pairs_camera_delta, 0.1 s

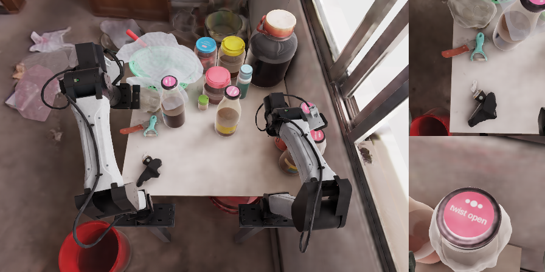R 344 1 845, 75 14 64, 26 83 -49, 98. L -251 -108 746, -3 -2 100, 100 0 3, 98. Camera 1038, 2 -48 -88

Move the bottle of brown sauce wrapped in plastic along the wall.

R: position x=+31 y=+3 z=+39 rotation rx=+2.1 ry=-0.9 rz=+0.2
